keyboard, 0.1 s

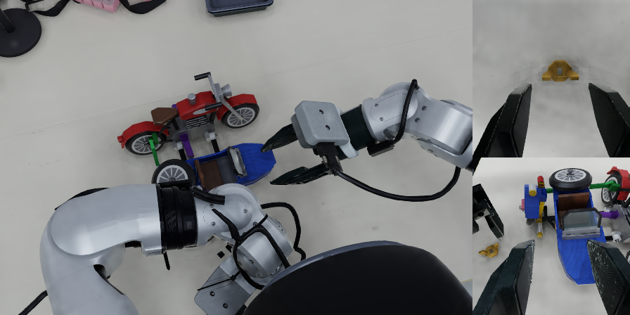R 49 563 197, -84 50 -22, -25 0 97, 42. L 30 650 79, 0 100 0, -72 0 70, 47. Camera 684, 0 94 34, 100 0 0

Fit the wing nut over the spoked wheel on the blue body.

L> f2
